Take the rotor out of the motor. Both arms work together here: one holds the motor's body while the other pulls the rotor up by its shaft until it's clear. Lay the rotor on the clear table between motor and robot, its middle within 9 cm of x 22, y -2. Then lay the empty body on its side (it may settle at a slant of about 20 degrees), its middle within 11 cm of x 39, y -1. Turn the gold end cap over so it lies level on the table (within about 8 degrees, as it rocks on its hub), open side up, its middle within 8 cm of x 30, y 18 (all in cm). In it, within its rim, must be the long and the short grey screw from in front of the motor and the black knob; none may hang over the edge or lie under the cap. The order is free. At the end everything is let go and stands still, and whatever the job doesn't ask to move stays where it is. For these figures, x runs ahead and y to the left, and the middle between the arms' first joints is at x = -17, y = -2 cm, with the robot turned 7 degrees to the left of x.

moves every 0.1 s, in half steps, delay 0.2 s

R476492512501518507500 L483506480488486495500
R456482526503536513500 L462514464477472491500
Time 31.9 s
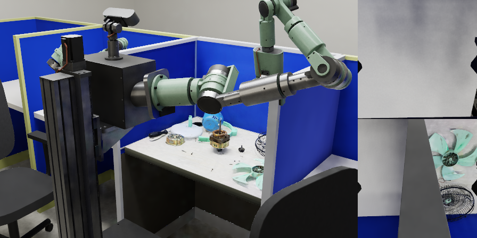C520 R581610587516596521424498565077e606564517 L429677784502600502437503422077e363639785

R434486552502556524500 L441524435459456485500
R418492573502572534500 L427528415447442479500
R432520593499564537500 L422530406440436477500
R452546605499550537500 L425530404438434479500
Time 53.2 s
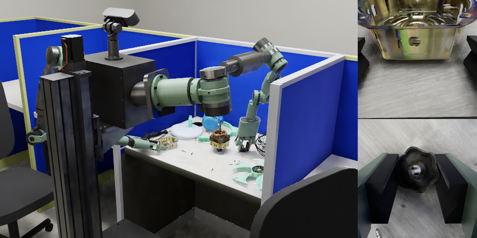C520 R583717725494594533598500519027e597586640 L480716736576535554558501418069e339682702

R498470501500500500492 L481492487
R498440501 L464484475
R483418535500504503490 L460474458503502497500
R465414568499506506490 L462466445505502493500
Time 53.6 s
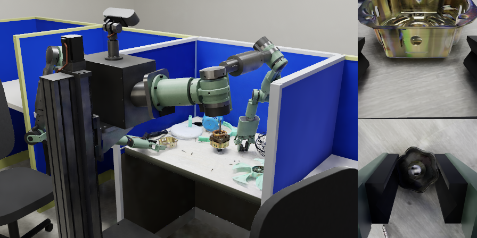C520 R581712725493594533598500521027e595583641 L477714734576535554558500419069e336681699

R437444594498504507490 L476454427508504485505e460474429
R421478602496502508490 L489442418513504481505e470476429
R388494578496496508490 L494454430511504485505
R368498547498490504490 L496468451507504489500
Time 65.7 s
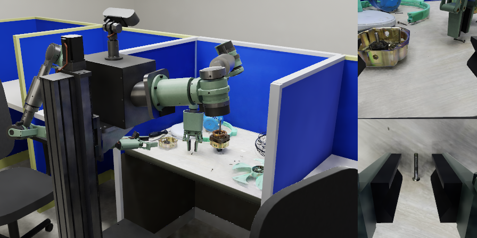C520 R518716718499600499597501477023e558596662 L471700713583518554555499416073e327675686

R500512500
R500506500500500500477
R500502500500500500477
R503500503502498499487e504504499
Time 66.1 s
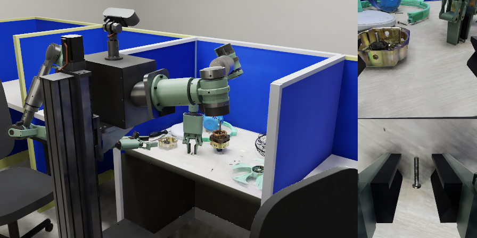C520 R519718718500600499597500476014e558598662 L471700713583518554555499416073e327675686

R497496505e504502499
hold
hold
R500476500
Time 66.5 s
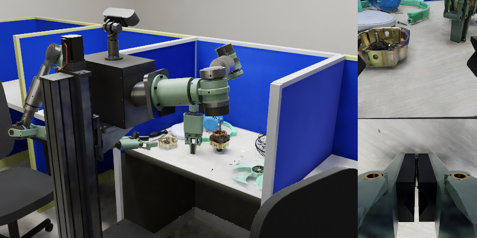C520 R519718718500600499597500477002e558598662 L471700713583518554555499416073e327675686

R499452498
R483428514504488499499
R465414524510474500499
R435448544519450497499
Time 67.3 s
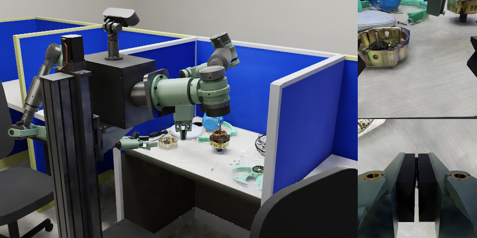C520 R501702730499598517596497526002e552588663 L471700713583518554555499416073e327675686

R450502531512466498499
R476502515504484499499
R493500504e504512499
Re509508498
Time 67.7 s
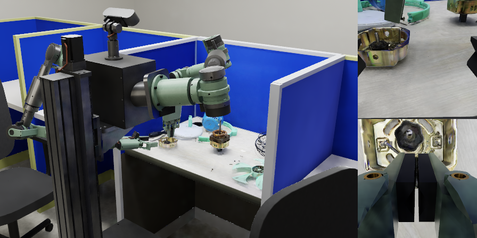C520 R490702737494596526586491551002e546590665 L471700713583518554555499416073e327675686

hold
hold
hold
R501520502
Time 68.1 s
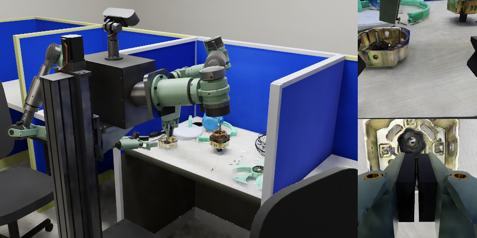C520 R489702737494596526586492551003e546593665 L471700713583518554555499416073e327675686

R501540502501500502498
R500546500
R500544500
R500526500500500500514
R499508498500500500508
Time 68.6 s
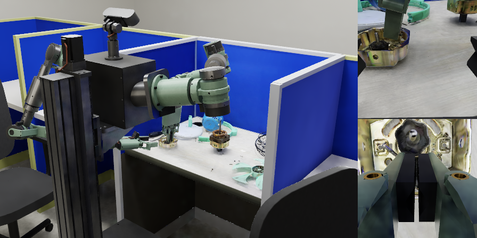C520 R489711737493596526586492551003e545597665 L471700713583518554555499416073e327675686

R499500498500500500506
hold
hold
hold
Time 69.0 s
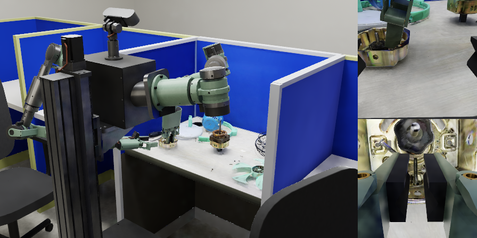C520 R489712737493596526586493551010e545598665 L471700713583518554555499416073e327675686

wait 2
R501476494
R503450487
R535430476509510498500e559438490 L531496500502502496500
R568422467517520496500e580414480 L562490503503506495500
R594422466523526494500 L602480507505510491500
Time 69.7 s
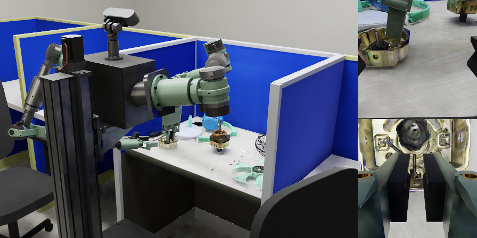C520 R491703734494596529588491547010e550590663 L473701714583517554554500416073e331677687

R601428465526530494500 L627478509505512488500
R607434466530532496500 L640476509505512488500
R604436466533534499500 L640476509505510491500
R612444472539540504508 L641476507504508492500
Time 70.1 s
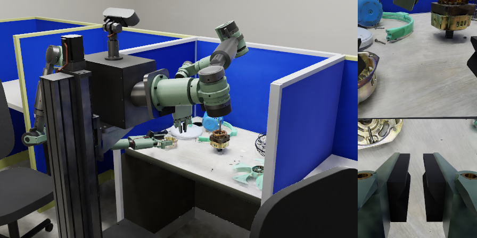C520 R512689726506589546596482521010e564572658 L497697715588509547548499412073e348684692

R617452475545544507508 L641478507503508495500
R616464480550546510516 L624484509e625508547
R609472485553548513512 L607486510e613500549
R581486488540534511513 L581490513
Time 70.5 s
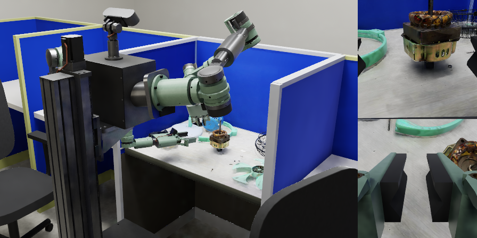C520 R536678721521570568598489481019e573567652 L525694717590505543543499410073e372688698

R555494494528522508507 L560494515
R526498497514512504505 L530498509e534494529
R506500498 L508498504e512498524
hold
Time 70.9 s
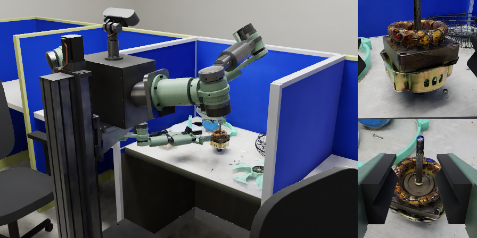C520 R550677718532556576592500461031e579576651 L538693719590505543543499410073e387688704

hold
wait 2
R508504519500500500496 L524504514501502502500
R512508537 L550508529
R515514540500500500494 L556502529
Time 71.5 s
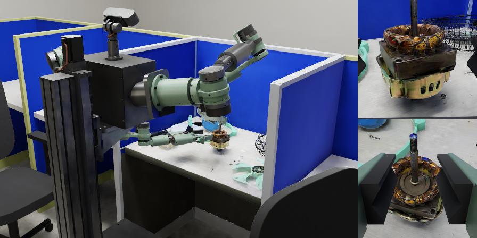C520 R550677719532556576592500461031e580578651 L540694720591506542542500409073e391687707

R514518535 L548500523e557482544
R511518529 L540498516e550480547
R509516524 L532498517
R505510512 L518498509
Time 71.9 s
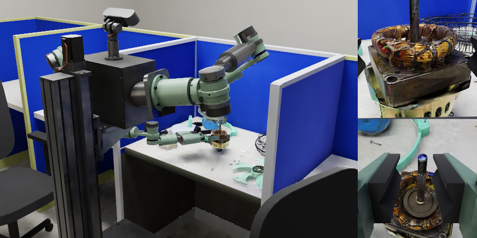C520 R552679728532556577592501461025e580579651 L551694725591505542542500409073e399684713

R501504502 L504498502
R500500500500500500494 L500500500500500500494
R500500500500500500494 L500500500500500500494
R500500500500500500488 L500500500500500500494
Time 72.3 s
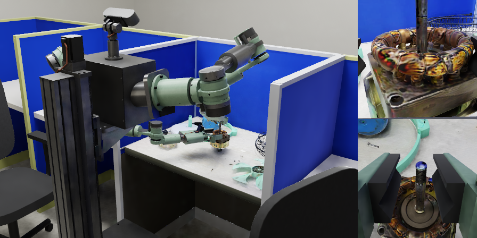C520 R553681729532556577592501461023e581580651 L552695727591505542542500409073e403683716

R500500500500500500490 L500500500500500500488
R500500500500500500491 L500500500500500500488
R500500500500500500495 L500500500500500500491
R500500500500500500495 L500500500500500500494
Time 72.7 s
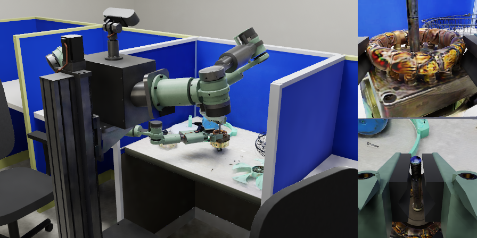C520 R553681729532556577592500461008e581580651 L552694726591505542542500409065e403683716

R500500500500500500495 L500500500500500500494
R500500500500500500504 L500500500500500500504
hold
hold
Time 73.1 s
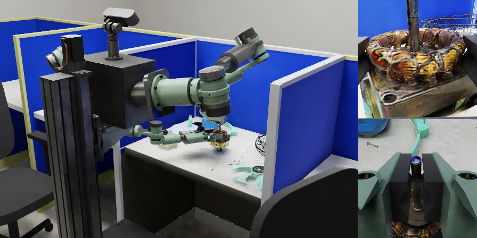C520 R553681729532556577592500461008e581579651 L552694726591505542542500409065e403683716

hold
R500480500
R500460500
R501440502
R501430502
R501420502
R503416500
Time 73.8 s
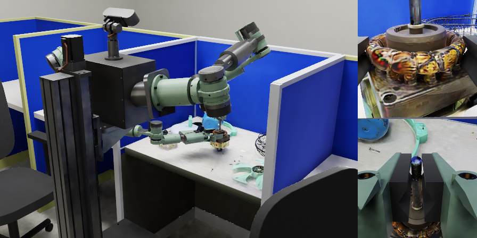C520 R553671729532557576592500461008e582571649 L552694726591505542542500409065e403683716

R501434502
R501448502
R501474502
R501492502
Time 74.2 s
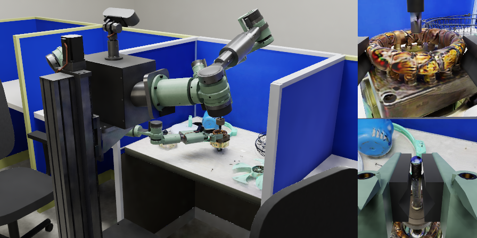C520 R553657729532556576592500461008e583562645 L552694726591505542542500409065e403683716

hold
hold
hold
R491504476485494492490 L500500500500500500490
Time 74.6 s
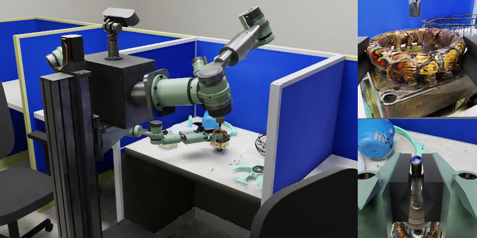C520 R553656729532556576592500461008e582558644 L552694726591505542542500409065e402683715

R482510450468486483493
R465526423450470468493 L497484500489500499490
R451544403440456459493 L494472499478498495490e505494527
R444566404442444455493 L490486500451496488490e498496525
R443580412446434454493 L487500503432496487490
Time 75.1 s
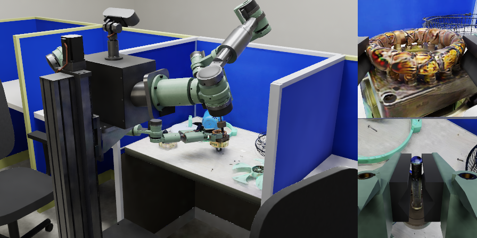C520 R547662713532573560594469488008e575551644 L551693726590509542543491410065e401683716

R442592421450428456493 L482514500423492486490
R442594426453424456493 L479516497423488486490
R442596426454422457493 L478520492423484489490e494504487
R442598424454424457493 L480520491423480491490e502500493
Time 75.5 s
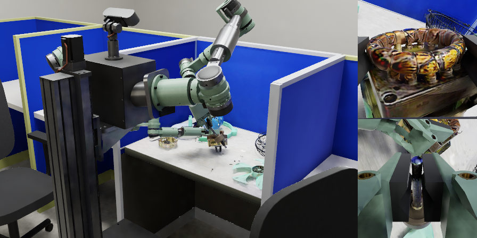C520 R534680696529583547568447551008e559552651 L547696727589522540545443431065e399684716

R437598443456422459493 L480520491425478494490
R433596460458420462493e432594543 L478520489424476496490
R443580488469436472493e473596533 L481520487435478497490e508498494
R451566510476450481493 L485518489448482497490e509496514
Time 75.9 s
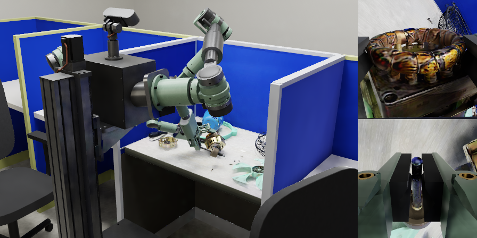C520 R521700684531588537506460591008e542562660 L542701725584540537549415482065e399685712

R472546513487472490493 L493518495472492497490
R490536500496494498493e523562509 L499522498489496499490
R499520498e531550506 L500512500
R499508496 Le503496519
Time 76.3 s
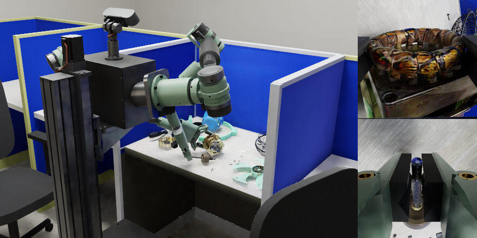C520 R515711686530589535480470593008e539575664 L541705723582547533548412508065e400684712

R499502498500500500523 L500500500500500500514e502496522
R500500500500500500523 L500500500500500500512
R500500500500500500521 L502500499500500500510
R500500500500500500505 L500500500500500500505
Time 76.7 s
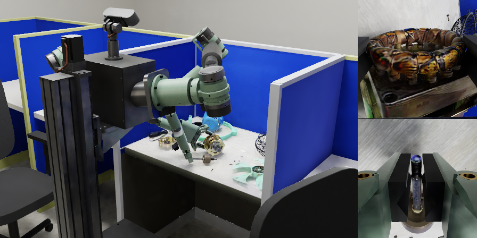C520 R515711686531589535481470593025e542580664 L541705723582547533547412509071e400684713

hold
hold
hold
hold
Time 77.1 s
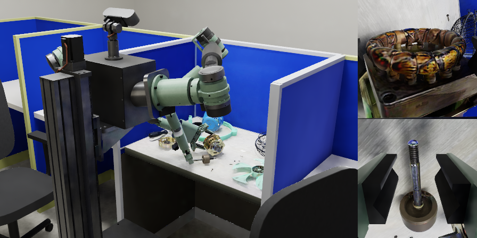C520 R515711686531589535481470594029e542579664 L541705723582547533547412509074e399684713

hold
R494480492 L480488491
R487460485 L459476482
R485434482e523476494 L441462476e466506512
R485418482e531470490 L431450474e466504518
R489426486 L440452477
R490438491 L452460480
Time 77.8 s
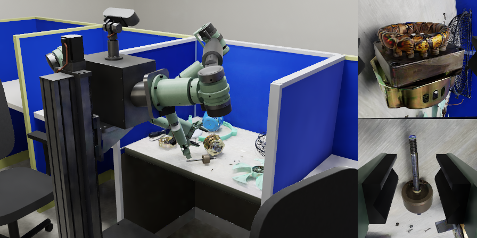C520 R512699682530589534482470594029e543574663 L530696718582547533547412509074e394685713

R495468494 L475480492
R500492500e510506500 L494496499e499498514
Re511512501 Le502498514
hold
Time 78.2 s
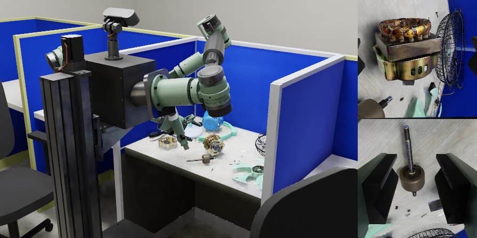C520 R510691681530589535481470594029e545569662 L524691716582547533547412509074e392686713

hold
hold
hold
hold
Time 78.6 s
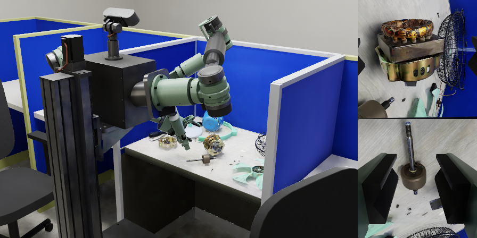C520 R511691681531589534482470594029e546570662 L524691716582547533547412509074e392686715

hold
hold
hold
hold
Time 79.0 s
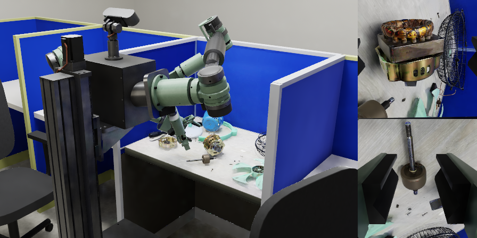C520 R511691681531589534482470594029e546570662 L524691716582547533547412509074e392686715

hold
hold
hold
hold
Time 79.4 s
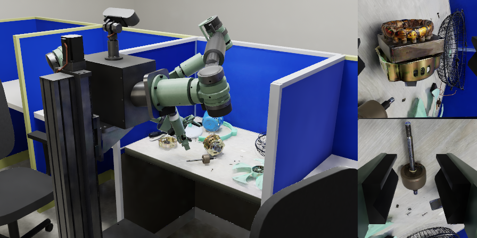C520 R511691681531589534482470594029e546570662 L524691716582547533547412509074e392686715

hold
hold
hold
hold
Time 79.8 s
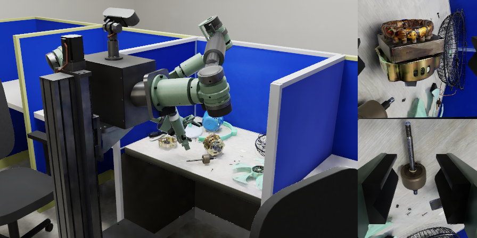C520 R511691681531589534482470594029e546570662 L524691716582547533547412509074e392686715

done
